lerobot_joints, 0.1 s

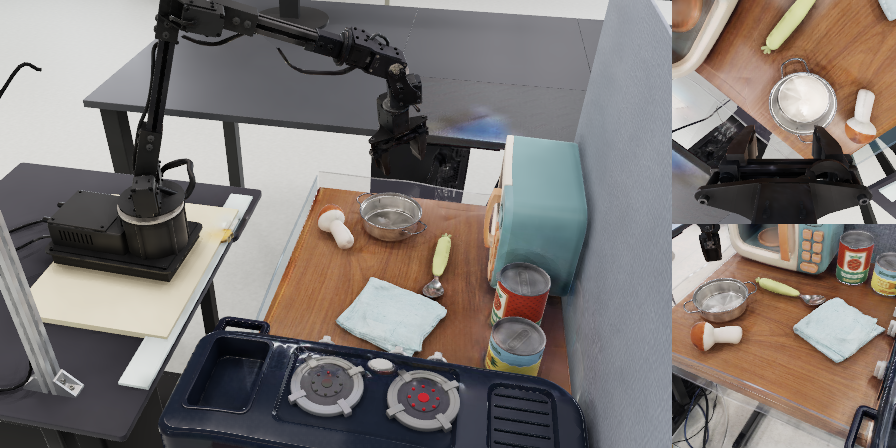R joints 23 16 4 8 61 -113, 336 163 130, 9 16 -98, -74 -65 -17, 56. Camera 436 -698 640, -18 78 -60, 97 23 0
{"j1.pos": 22.9, "j2.pos": 16.4, "j3.pos": 3.7, "j4.pos": 8.0, "j5.pos": 61.3, "j6.pos": -112.9, "grip.pos": 100}

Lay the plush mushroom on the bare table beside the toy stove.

{"j1.pos": 22.8, "j2.pos": 14.6, "j3.pos": 7.2, "j4.pos": 7.5, "j5.pos": 60.5, "j6.pos": -112.9, "grip.pos": 89}
